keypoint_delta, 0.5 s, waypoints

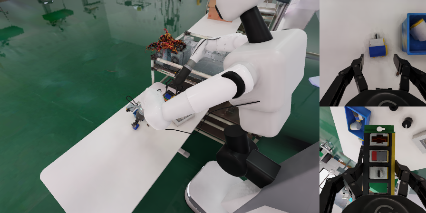R 73 797 905, -57 69 -44, 82 48 -31, 64. L -166 934 738, -30 91 28, 56 -7 83, 64. Camera 997, 0 71 70, 100 0 0

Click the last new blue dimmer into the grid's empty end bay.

R500500499512507496486493506 L501503519492512479504500461
